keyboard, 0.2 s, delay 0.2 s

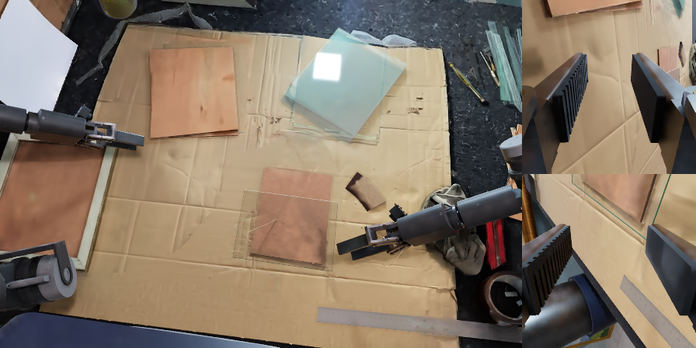R 167 897 276, -82 55 -13, 55 83 8, 52. L -267 897 511, 82 57 11, 58 -79 -19, 31. Camera 975, 0 90 44, 100 0 0

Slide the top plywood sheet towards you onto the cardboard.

R> z2 L> d4 r1 w10 i3 j2 z8
